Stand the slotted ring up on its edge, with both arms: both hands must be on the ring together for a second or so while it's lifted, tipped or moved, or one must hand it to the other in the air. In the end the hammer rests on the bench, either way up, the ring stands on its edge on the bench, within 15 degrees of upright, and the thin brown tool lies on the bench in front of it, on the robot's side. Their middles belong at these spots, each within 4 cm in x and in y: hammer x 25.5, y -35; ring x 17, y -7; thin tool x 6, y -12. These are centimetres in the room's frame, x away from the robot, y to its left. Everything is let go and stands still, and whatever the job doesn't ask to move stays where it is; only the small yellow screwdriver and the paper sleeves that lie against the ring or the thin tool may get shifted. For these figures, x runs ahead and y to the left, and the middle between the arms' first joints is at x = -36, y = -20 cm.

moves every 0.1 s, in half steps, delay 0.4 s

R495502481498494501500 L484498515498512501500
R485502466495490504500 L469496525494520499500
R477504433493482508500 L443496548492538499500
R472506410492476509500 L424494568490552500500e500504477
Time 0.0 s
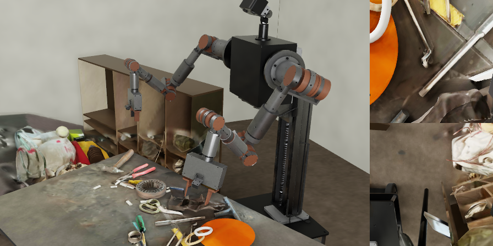C520 R432688789498600499465500594072e480664827 L510691578476597490415484550072e564672629

R469506394491472508500e482480461 L413494580488558502500e494502464
R466506387489470509500e479478458 L410494580487562500500
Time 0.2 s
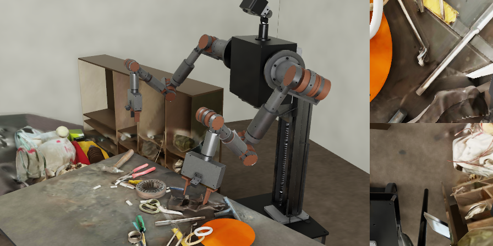C520 R432689787497600498463500593072e480664826 L508691580476597491418484555072e564672630

R464506385489468512500 L405494583487564500500
R465508382489468512500 L403492583488564502500
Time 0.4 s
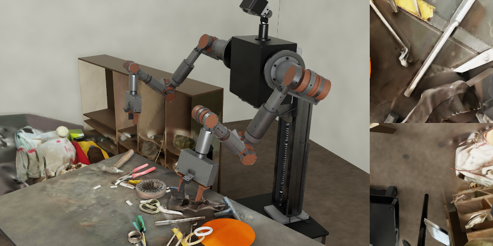C520 R429690776494600494453502588072e479663822 L498690589473596493432486572072e563672629

R466508384490468510500 L405494583488562502500e459474448
R466506384489468509500 L406496581488562502500e454466442
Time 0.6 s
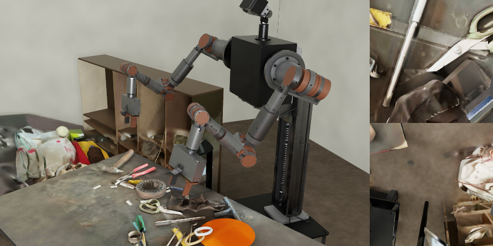C520 R426691763492599490443504582072e477661817 L489690598472596496451489586072e561671626

R465506382489468509500 L408506577490562503500
R466506384490470510500 L407510579493562503500
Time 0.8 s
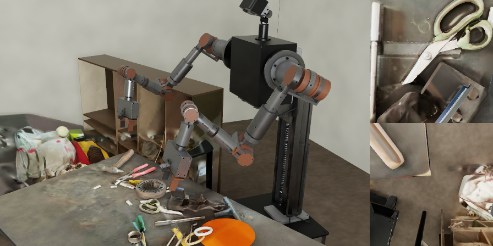C520 R422692751489598484433504574072e476659811 L479689608470595500474492596072e558669624

R466506384489470512500 L407518579494562502500
R466506384488468510500 L406524578497560503500e434430476
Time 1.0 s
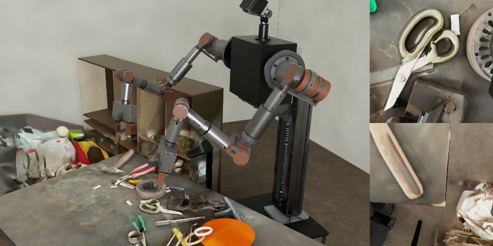C520 R419693738488597479424505564072e475657804 L468689618470595504498495600072e553665620

R469504394491472508500 L414526569498554504500e435422480
R472502404492476506500 L423526557497550503500
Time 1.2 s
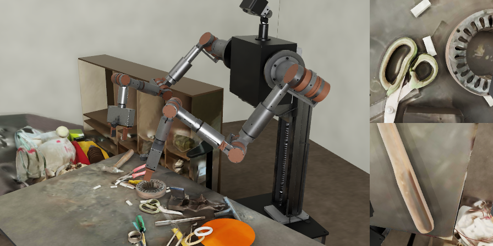C520 R416694725487596474416504554072e474653797 L458691628470595510522497597072e547660618

R477500433494484505500 L446518541498536501500
R485498458495490504500 L463506524498522501500
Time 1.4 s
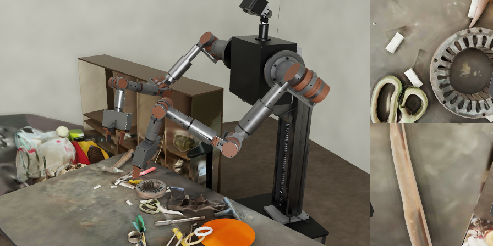C520 R413695716487594469411502546072e474650792 L451693635471594515539498592072e542655617

R489498483497496503500 L482506507497510500500
R493498498 L493500495
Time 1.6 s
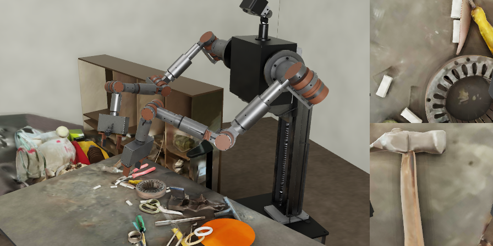C520 R410697702488593464406501534072e472643783 L440697645474594522562499579072e534645616

R494500505 L498500491
R494498505 L500502490
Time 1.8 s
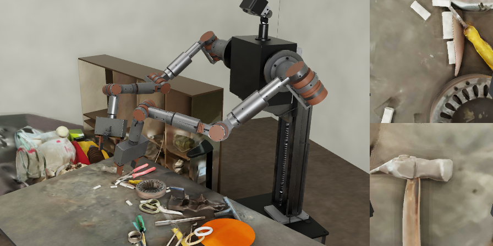C520 R409697697488592462404500529072e472639780 L436698649475594525568499573072e530639618

R494500505 L498502488
R491500505 L498502488
